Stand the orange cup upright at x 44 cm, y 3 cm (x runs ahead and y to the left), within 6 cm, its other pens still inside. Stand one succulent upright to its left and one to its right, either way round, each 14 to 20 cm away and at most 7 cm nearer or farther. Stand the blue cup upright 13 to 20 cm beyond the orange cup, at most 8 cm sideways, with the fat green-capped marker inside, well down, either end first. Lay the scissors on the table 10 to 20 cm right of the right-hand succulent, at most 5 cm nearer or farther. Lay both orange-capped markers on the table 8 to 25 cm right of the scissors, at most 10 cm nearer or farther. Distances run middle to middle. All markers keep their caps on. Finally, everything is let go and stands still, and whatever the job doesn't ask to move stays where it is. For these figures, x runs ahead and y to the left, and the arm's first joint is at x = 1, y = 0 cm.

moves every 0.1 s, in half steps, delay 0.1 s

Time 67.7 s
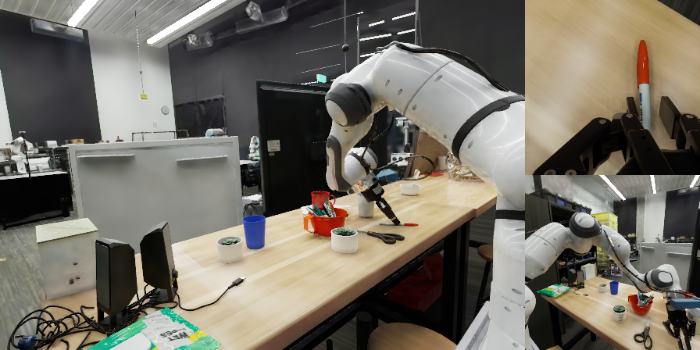C508 R624587493557581484473500404029e562475402

R501498498
R501498498
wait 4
R487466500499502502500
R473434502500504506500
R450424507503514518500
R433424512507524529500
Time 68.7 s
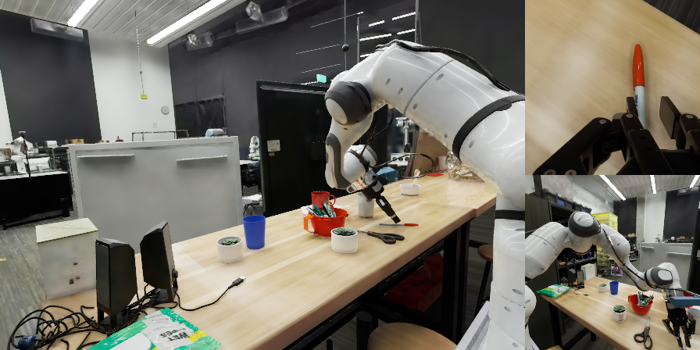C508 R622582492556581482470499404029e562473401

R421436513508532539492
R415448515509536545492
R413458518508538548494
R412464520509538550500
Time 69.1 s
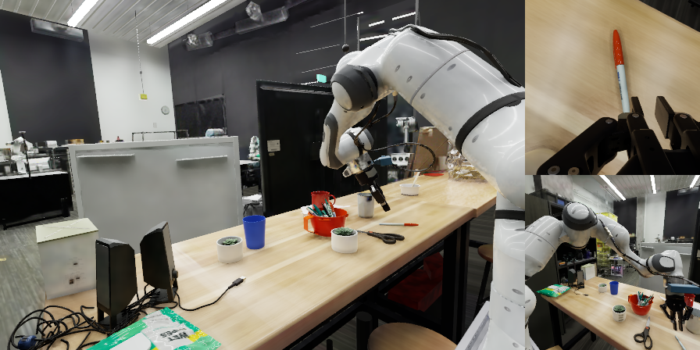C508 R611572493539589478455497411020e566467398

R408464521511538549500
R407462524511538549500
R405458524511540549500
R405456524511538549500
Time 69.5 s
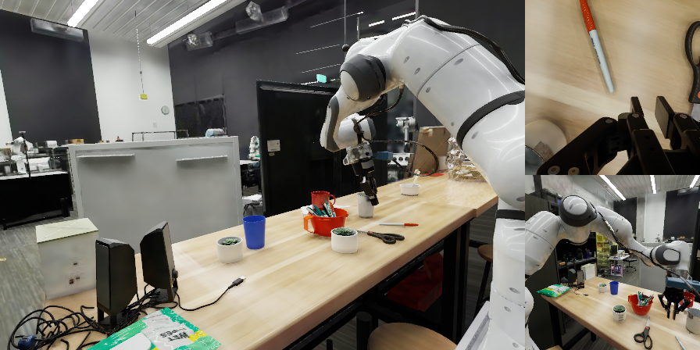C508 R601567494518595476442491419020e571463397

R405454524511538549500
R407452524511538549500
R406450522511538549500
R408450521510538547500
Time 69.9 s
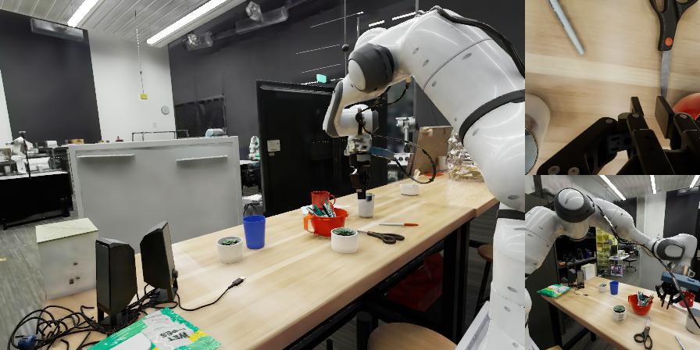C508 R588561496491598480429480433020e575459396

R432462516507528538500
R439468512506526534500
R443472511506524534500
R445474510507524531500
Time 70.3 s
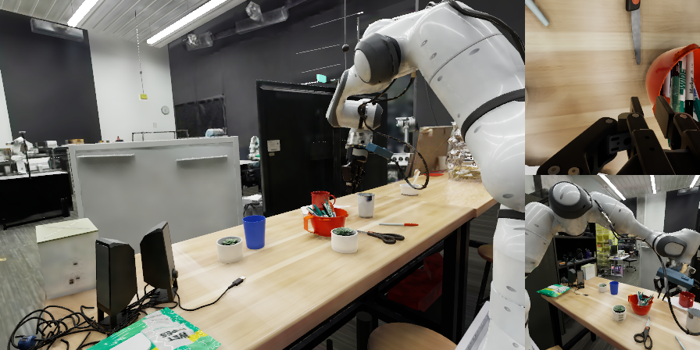C508 R580556497476596484424471441020e577457394

R455478509506518527500
R462488512507516523500
R468498512508512519500
R471506515509512516500
